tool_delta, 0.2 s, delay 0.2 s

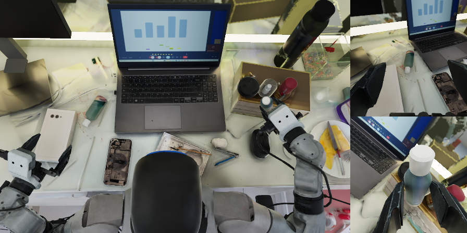R 275 650 280, -34 36 87, 74 -46 49, 31. L -278 656 168, 34 25 91, 94 -1 -34, 82. Camera 839, 4 94 35, 100 -4 0

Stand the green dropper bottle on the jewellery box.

R437581469476489558487 L500500500500500500500
